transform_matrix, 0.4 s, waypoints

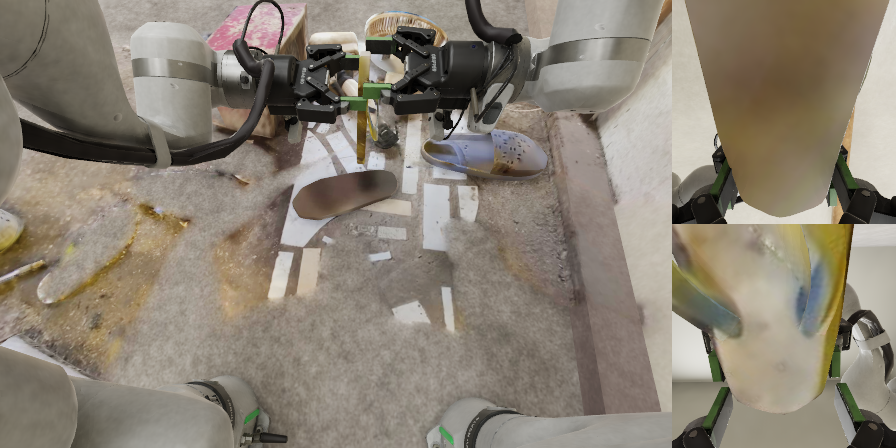R 496 5 367, 0 100 0, -100 0 -3, 90. L 501 -2 335, 0 -100 0, 100 0 2, 84. Camera 72 -2 700, 44 7 -90, 8 -100 -4
right matrix: 0.025 -1.000 0.004 0.496 0.004 0.004 1.000 0.005 -1.000 -0.025 0.004 0.367; gripper: 0.090
left matrix: 0.025 1.000 -0.003 0.501 -0.004 -0.003 -1.000 -0.002 -1.000 0.025 0.004 0.335; gripper: 0.084

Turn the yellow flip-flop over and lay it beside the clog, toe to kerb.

right matrix: 0.030 -1.000 -0.001 0.499 0.000 -0.001 1.000 0.004 -1.000 -0.030 0.000 0.365; gripper: 0.087
left matrix: 0.030 1.000 0.002 0.501 0.004 0.002 -1.000 -0.003 -1.000 0.030 -0.004 0.335; gripper: 0.044
